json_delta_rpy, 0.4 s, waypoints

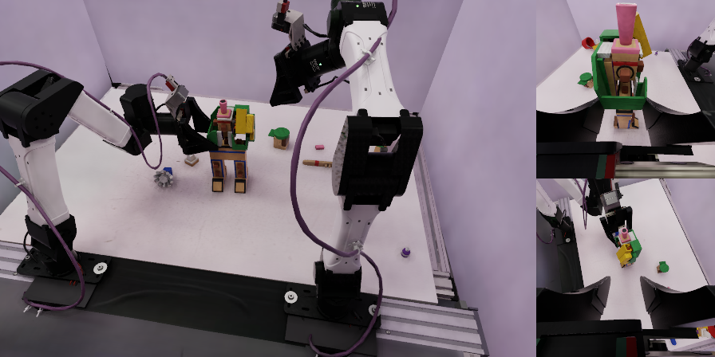R 305 -144 331, 21 83 -51, 97 -25 -2, 60. L 340 24 160, 11 -99 2, -99 -11 2, 67. Camera -346 -219 727, 70 11 -71, 15 -99 0

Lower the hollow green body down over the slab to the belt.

{"right": {"position": {"x": 0.1, "y": 0.2, "z": 0.1}, "grip": 0.65}, "left": {"position": {"x": -0.3, "y": -0.6, "z": -8.7}, "rotation": {"roll": 0.5, "pitch": 0.1, "yaw": 0.0}, "grip": 0.59}}
